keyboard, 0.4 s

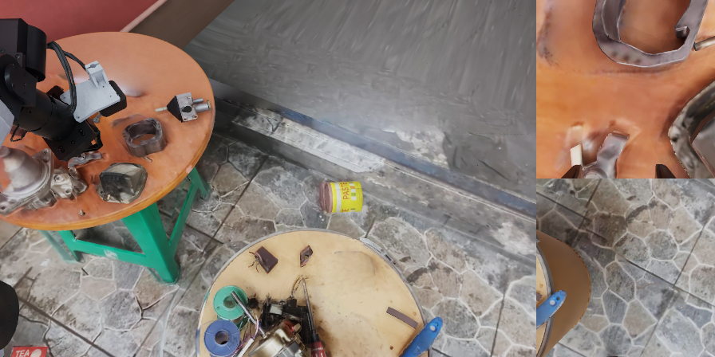R 374 412 180, 0 90 45, 100 0 1, 98. L -298 550 448, 13 90 41, 63 24 -74, 30. Camera 705, 0 83 55, 100 0 0

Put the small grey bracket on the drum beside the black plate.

L> x1
